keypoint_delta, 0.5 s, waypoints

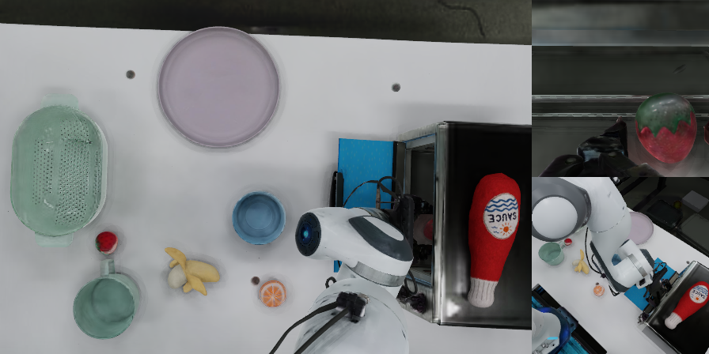R 401 1001 -63, 79 62 -5, -5 -1 -100, 63. Camera 1063, 4 100 5, 100 -4 0

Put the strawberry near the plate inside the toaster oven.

R462459503500499495500499504
